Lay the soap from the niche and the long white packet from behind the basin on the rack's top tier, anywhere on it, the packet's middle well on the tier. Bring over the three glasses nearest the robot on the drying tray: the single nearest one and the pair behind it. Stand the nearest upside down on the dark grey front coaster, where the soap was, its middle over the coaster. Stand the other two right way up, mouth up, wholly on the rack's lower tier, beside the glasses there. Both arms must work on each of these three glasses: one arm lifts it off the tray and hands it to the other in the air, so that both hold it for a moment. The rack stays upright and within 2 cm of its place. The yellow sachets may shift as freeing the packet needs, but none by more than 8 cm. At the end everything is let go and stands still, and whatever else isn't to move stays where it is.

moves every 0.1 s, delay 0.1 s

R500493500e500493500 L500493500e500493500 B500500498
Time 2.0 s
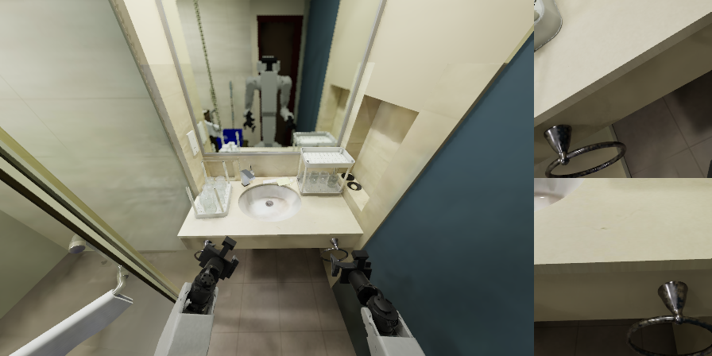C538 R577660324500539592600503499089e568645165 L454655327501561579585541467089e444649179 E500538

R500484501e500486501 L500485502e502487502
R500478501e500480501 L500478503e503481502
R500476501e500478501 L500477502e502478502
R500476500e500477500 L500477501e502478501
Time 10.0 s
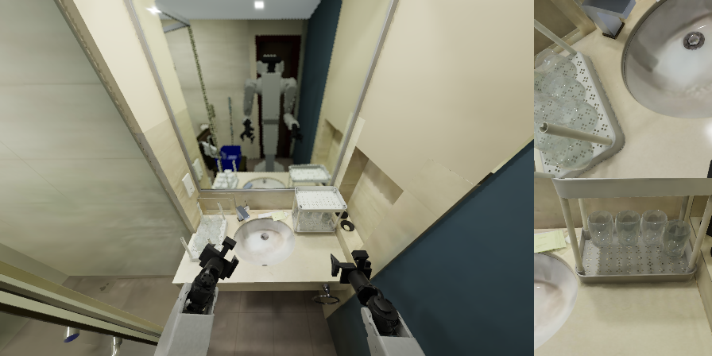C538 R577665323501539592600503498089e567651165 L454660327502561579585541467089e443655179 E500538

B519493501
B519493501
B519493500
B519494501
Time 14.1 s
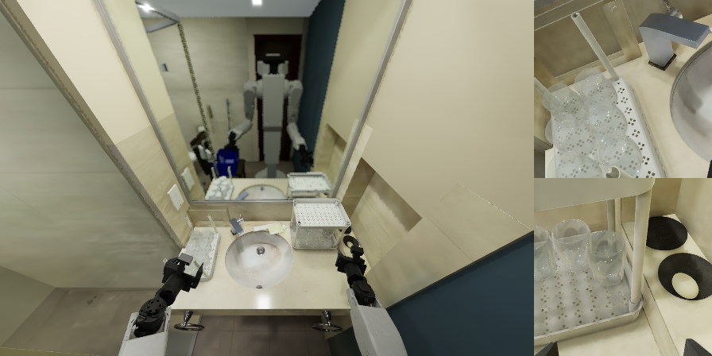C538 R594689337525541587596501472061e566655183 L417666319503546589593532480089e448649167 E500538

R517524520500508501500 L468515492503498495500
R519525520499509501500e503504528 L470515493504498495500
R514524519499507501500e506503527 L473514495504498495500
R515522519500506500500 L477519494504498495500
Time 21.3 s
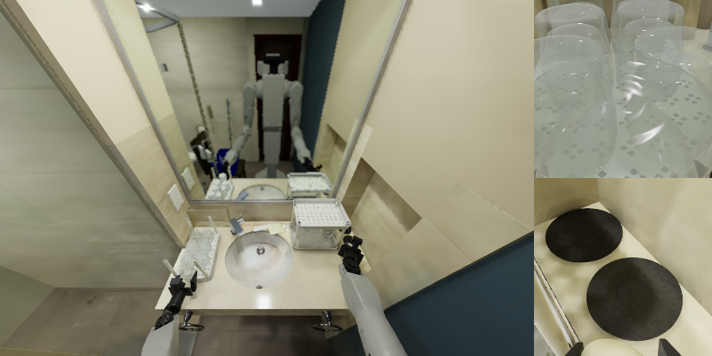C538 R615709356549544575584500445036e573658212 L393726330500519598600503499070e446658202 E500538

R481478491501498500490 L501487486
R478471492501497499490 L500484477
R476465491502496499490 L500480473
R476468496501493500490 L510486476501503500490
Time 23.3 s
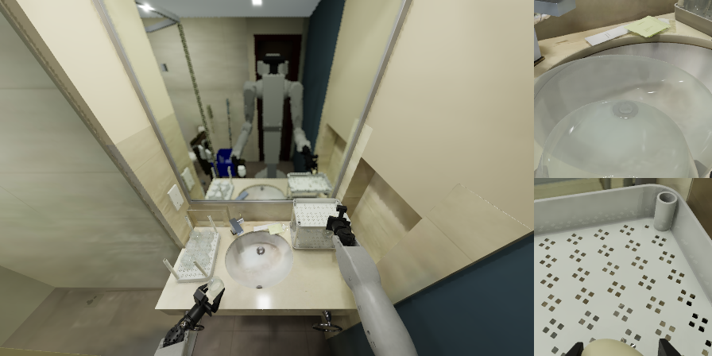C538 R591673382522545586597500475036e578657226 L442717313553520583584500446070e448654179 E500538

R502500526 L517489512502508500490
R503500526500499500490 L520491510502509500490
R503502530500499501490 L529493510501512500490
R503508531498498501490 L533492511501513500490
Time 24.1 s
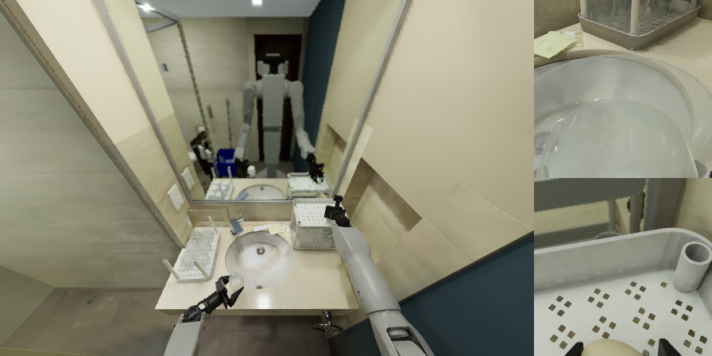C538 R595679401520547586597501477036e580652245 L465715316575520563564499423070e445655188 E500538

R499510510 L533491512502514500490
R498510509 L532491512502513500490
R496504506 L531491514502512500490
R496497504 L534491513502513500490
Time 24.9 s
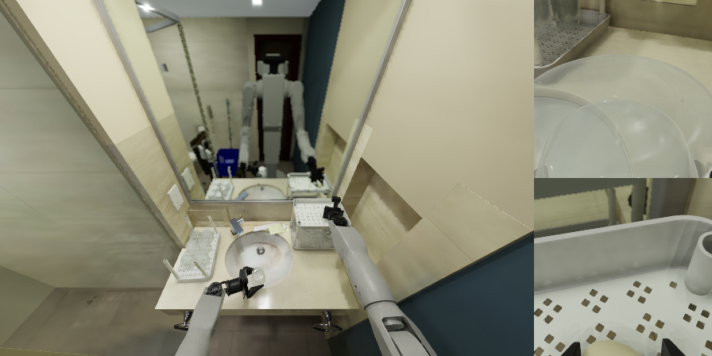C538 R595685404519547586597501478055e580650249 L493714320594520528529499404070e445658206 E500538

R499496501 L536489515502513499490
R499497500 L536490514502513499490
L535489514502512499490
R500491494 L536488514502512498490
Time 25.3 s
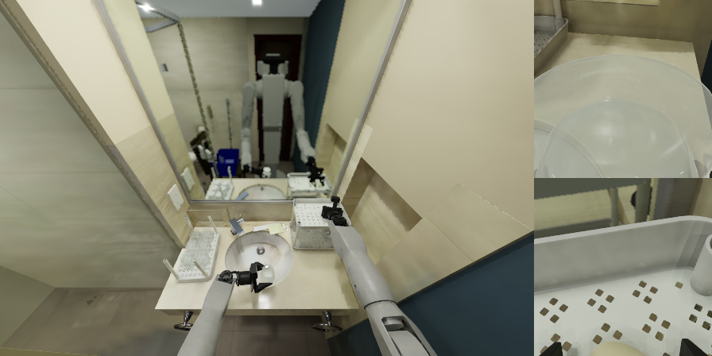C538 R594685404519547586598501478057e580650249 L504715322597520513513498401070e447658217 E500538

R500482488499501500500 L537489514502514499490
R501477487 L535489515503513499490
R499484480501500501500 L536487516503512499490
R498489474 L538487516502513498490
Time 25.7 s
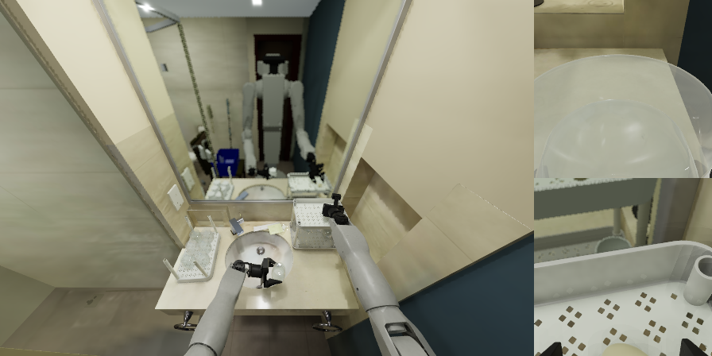C538 R593677402519547586598500479057e580651246 L517714323598520494495499400070e452656229 E500538

R497494472 L537489514501513498490
R496496468501499500500 L539487516502513498490e517485545
R494495464 L539487515502513499490e517482547
R496497463501499500500e499507462 L535487515502513499490
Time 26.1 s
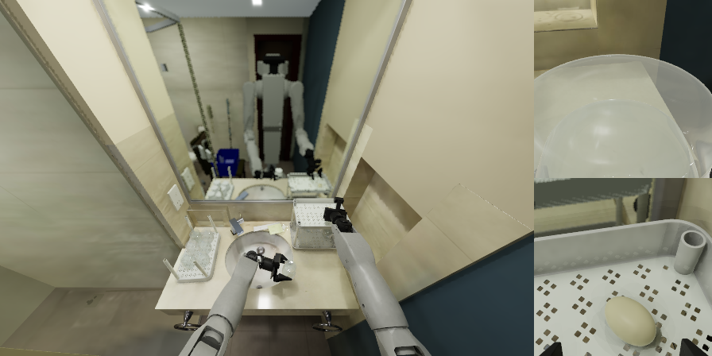C538 R591673391518545587598501480057e581654235 L531714325595519476476498403070e460653244 E500538

R496500462501499500500 L535485519502512498490
R495498462502498500500 L540485517502513498490
R493497464502498499500 L542485515502513499490
R494498463502498499500 L529486511501508499490e525472537
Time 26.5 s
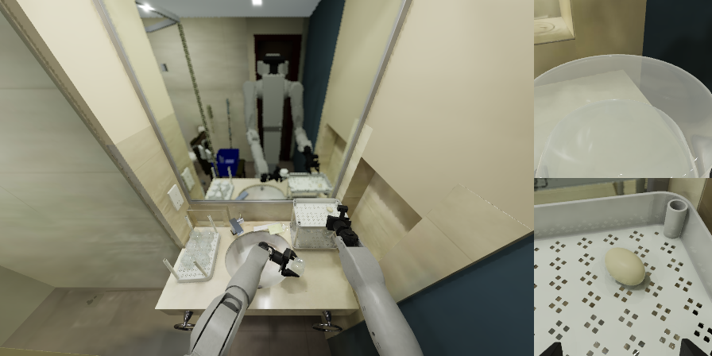C538 R589673377516544589598501482057e581657221 L542714328590519460460498409070e470645261 E500538

R494497462 L516486510501503498490e508484520
R494496463502499499500 L503491509
R487503467500497500533 L496495508
R481507469499496500533 L495498504
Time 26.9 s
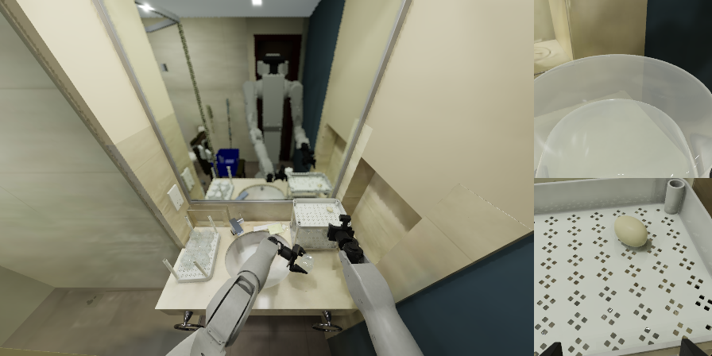C538 R585672362514542590599501485070e582657205 L550710330587518455454500411070e476639269 E500538

R478508472499496500520 L500496503
R477507471499496500500 L502494504
R479508470498496500500 L502495503e493498503
R481507472498496500500 L502495503e493498503
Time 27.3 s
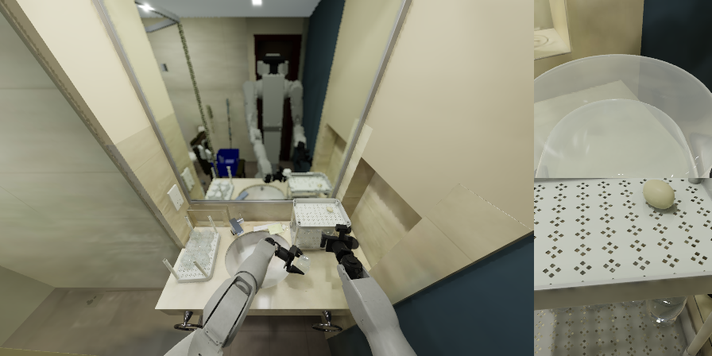C538 R578675353509543590599500490089e582657196 L548711329588518456455499411070e474639269 E500538

R481508472499496500500 L497497504
R481508471499496500500 L498496504
R481507472499496500500e496493474 L502498499
R480507472498496500500e495493474 L501500498
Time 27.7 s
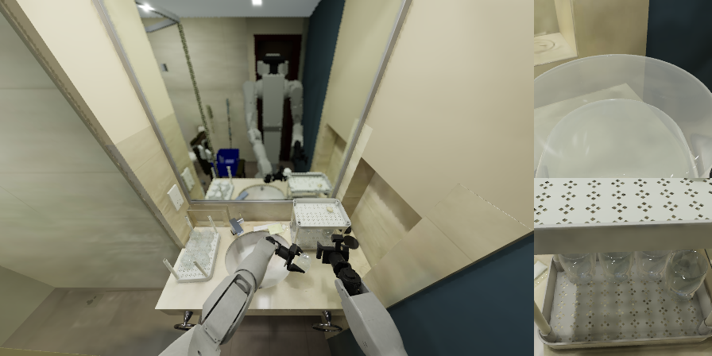C538 R570679342504545589600500496089e582655186 L548710331588518456455500411070e473639270 E500538

R480507471498497500500
R480507473499497501500
R479508471499496501500 L499498501e492498503
R482507472499496500500 Le492498503
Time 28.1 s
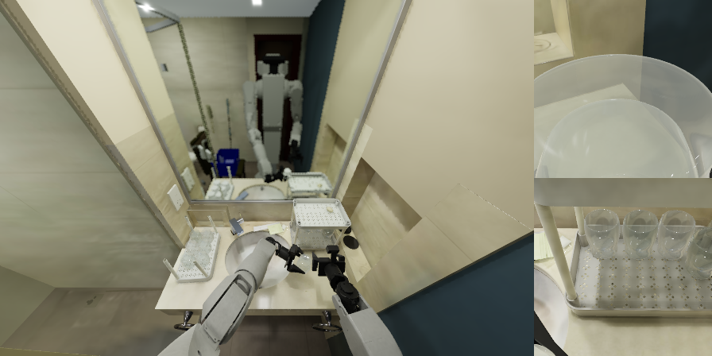C538 R561682331499547588600500501089e582652176 L549710330588517456455500411070e473639270 E500538

R481506474499496500500 L497499501
R489503483 L500497502
R493502487499499500500 L502499498
R492501488 L501500498
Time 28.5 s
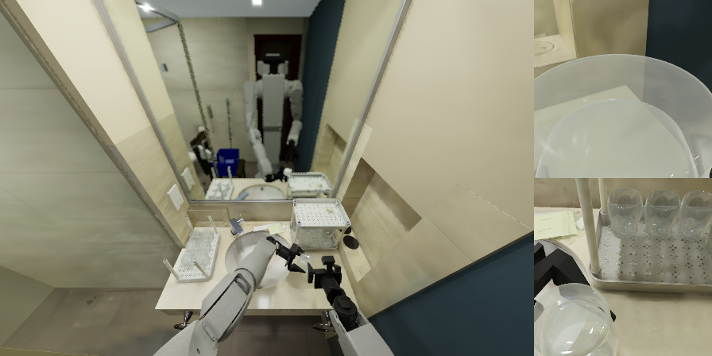C538 R555686322495549587600500505089e582650170 L549710330588518456455500411070e472638271 E500538

R491501488500498500500
R493500489
R495501490 L500498501
R495500492499499500500 Le493498503
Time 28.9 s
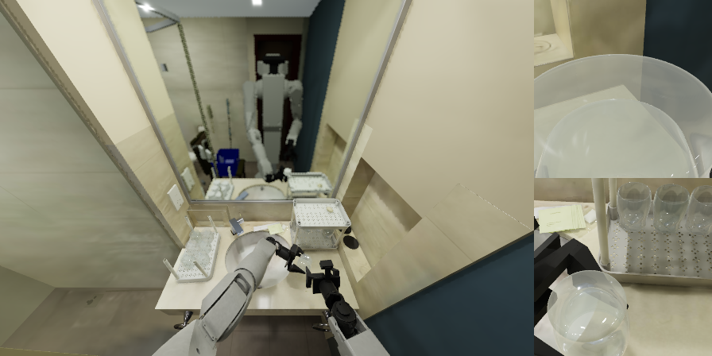C538 R552686320494548587600500507089e582649167 L549710330588518455455500411070e471638271 E500538

R495499493 Le493498503
R497498494 L497500501
R496500493 L499497503
R497500494500499500500 L501499498
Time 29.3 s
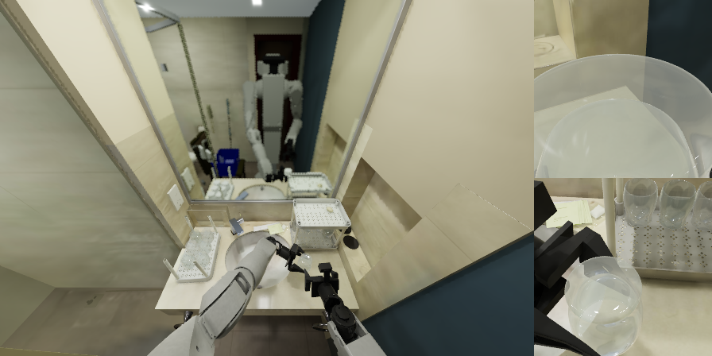C538 R550687317493549587600501508089e582648165 L549710331588518456455501411070e471638272 E500538

R498499497 L500501497
R500497500
R500497500
R500497500 L500498501
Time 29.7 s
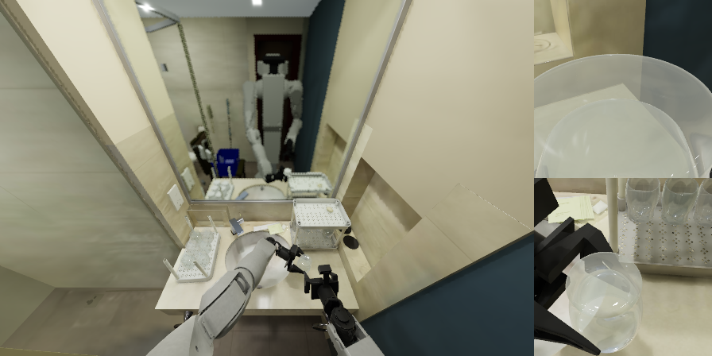C538 R550687316492549587600500509089e582648165 L548711330588518455455500411070e470638272 E500538

R500497500
R500497500
hold
hold
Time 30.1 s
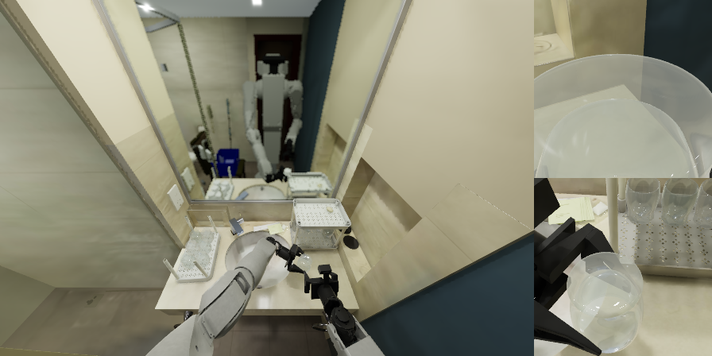C538 R550687316492549587600501509089e582648166 L549711330588518455455500411070e470638272 E500538

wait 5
R495508511500500500491 L501498500
R490517522500500501491 L501498500
R491517521499500501494 L500498500
R493510523 L501498500
R492510523 L501497500
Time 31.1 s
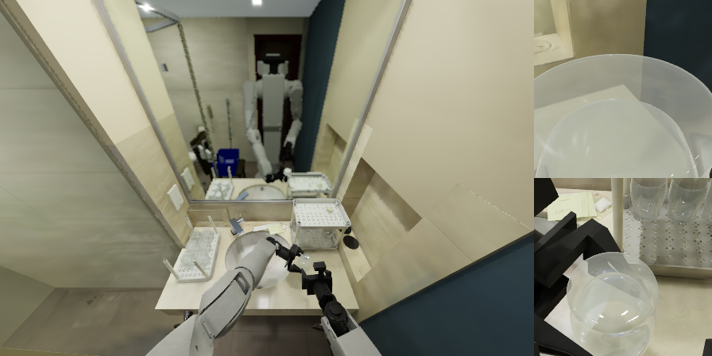C538 R548692322492549587600501509080e580651171 L549711330588518455455500411070e470638272 E500538

R492516523 L501497500
R494514523
R497510524
R498509524
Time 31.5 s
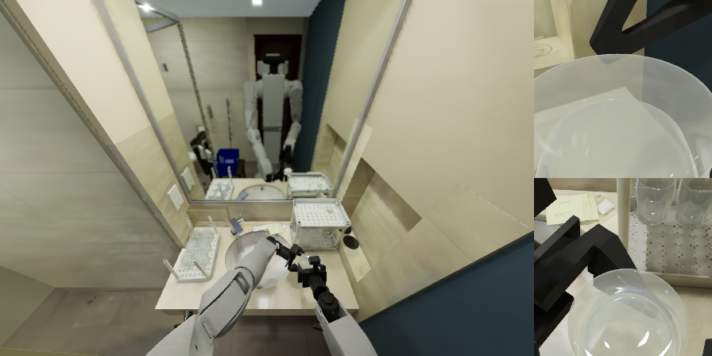C538 R545698331492549587600501509080e577654179 L549710330588518455454501411070e470638272 E500538

R498506514
R498501506 Le495497503
R498499501500500501467 Le494497504
R498500500499500501467 L498498502
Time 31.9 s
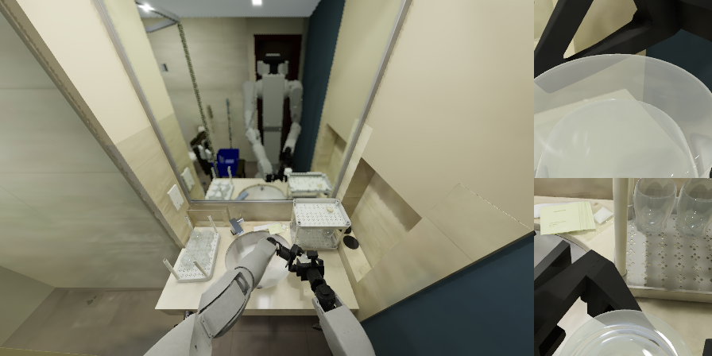C538 R545699335492549587600501509067e576655184 L550711328587518455454500411070e469638272 E500538

R499500500500500500480 L499494506
R498500499500499500489 L501496504
R498500499499499500489 L501497503
R498500498499499501489 L501497503
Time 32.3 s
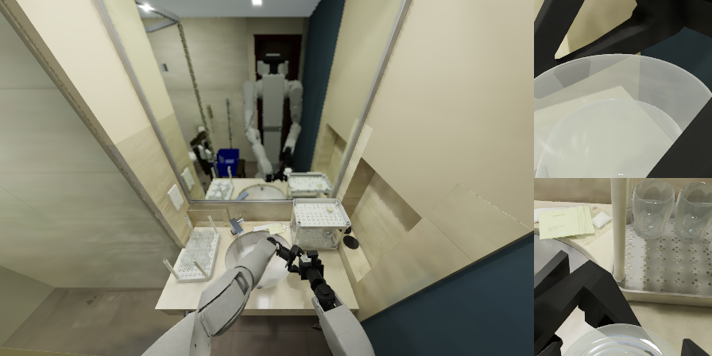C538 R545698336493548588600500508059e576655184 L549710329587518454454500411070e469637273 E500538

R498499499 L500498503500499500521
R498499499 L500498503500499500521
R499498499 L501498502500499500516
R501497500 L500501498
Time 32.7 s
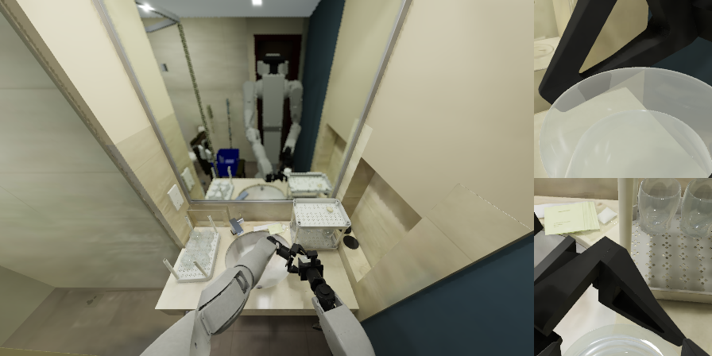C538 R544699335491549587600501510059e576655183 L549709331588518455455501411090e469637273 E500538

R506496489501505499490 L486500503
R510493479501508499490 L473497510
R512493471500511499490 L463496516
R511498476499508499490 L465498520501497502500
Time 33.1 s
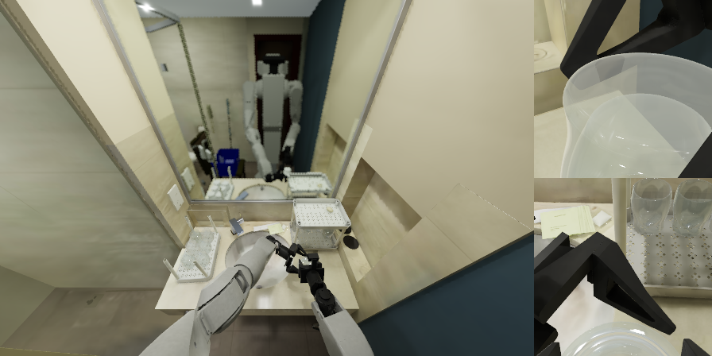C538 R545697329497548588600502503059e574654179 L544708331587516453453500412091e465637274 E500538

R519500489499508499490 L464498517504498506485e463497504
R530495502501510499490 L462503504506503511485
R540488512503514499490 L457505498506505513493
R525487510503509500490 L465505499504502509500
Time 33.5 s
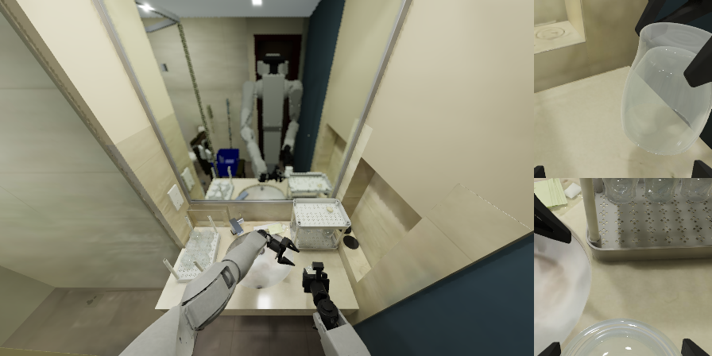C538 R555701324508552585600500491059e571652173 L533706339586528457454503411074e453635275 E500538

R522489513503507500490 L466505500503502508500
R529491517503509500490 L465505500505503510500
R539492521503512499490 L463501502506504512500
R532491517503509499490 L471500502504503508500
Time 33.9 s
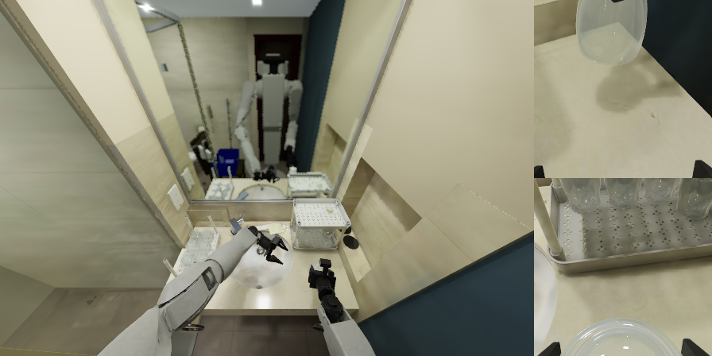C538 R561701327514552584599501483059e568653175 L521707340582539458454503411074e441635275 E500538

R528491517503508499490 L468500504505502508500
R533493518502510499490 L462503503506502511500
R538494520502512499490 L455504502506503513500
R531491516503509499490 L466503502503502509500
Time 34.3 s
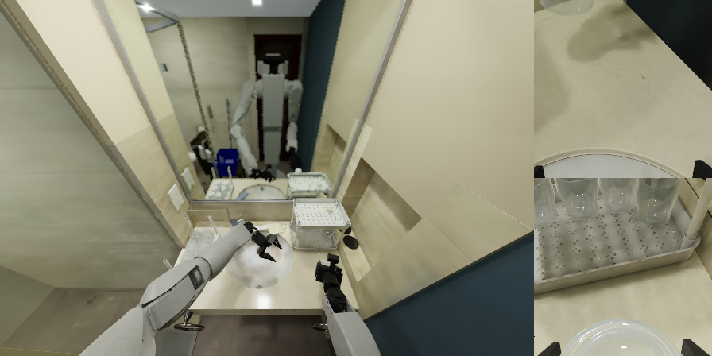C538 R573702332524552582596501472059e567655180 L510707343576551460451504413074e432632275 E500538

R528491516503508499490e505503516 L469502502504502508500
R533493517502509499490e506503519 L465504501505503511500
R540493520502511499490 L461503501506504512500
R533489516503509498490 L471501502504502508500
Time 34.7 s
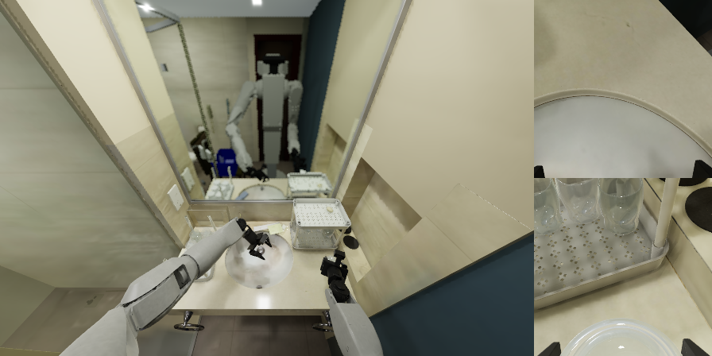C538 R584703337533552579592501461059e566656187 L497707346567565463448505415074e422628274 E500538

R532489516503509498490 L468501502504502509500
R532493517502509499490 L463503501504502511500
R537493520502511499490e505503527 L457502502505503512500
R531490515502509498490e508501520 L468502502504502508500
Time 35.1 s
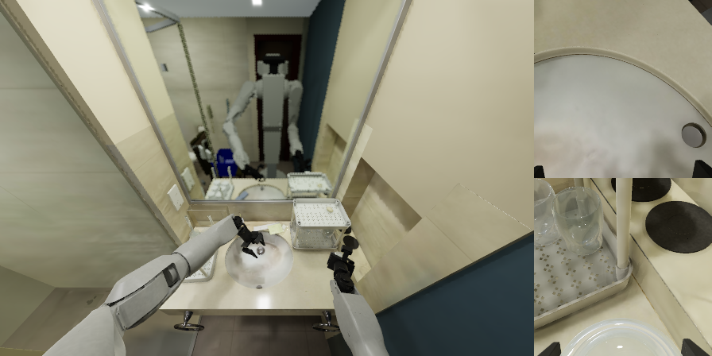C538 R594704341540552575588501452059e566657193 L487707348559573466446505416074e416625274 E500538

R530488516503508498490 L468501502504501509500
R537491516502510499490 L465503501505502511500
R544492519502512498490 L459503501505503512500
R530491515502508498490 L471501501503502508500
